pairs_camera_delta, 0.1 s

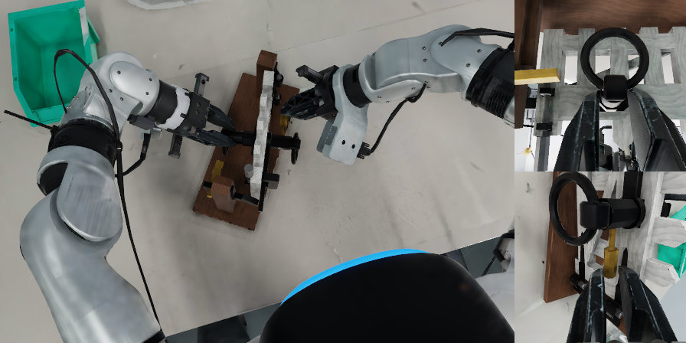R 46 -83 612, -68 18 71, -74 -21 -64, 10. L -38 -51 608, 69 28 66, 14 -96 26, 18. Camera 675, 0 -28 -96

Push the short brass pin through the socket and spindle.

R: position x=+2 y=-2 z=-2 rotation rx=+1.1 ry=+0.7 rz=+0.4 grip=-10 | L: position x=+0 y=+0 z=+0 rotation rx=+0.0 ry=+0.0 rz=-0.1 grip=-18
